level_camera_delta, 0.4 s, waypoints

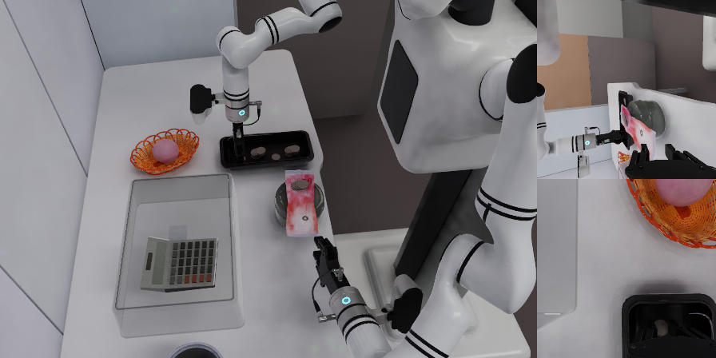R -75 838 794, -1 100 0, -12 0 99, 22. L 100 756 466, -22 34 92, -1 94 -34, 30. Camera 855, 0 76 65, 100 0 0

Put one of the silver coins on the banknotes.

R520440486500502500497 L500500500500500500499
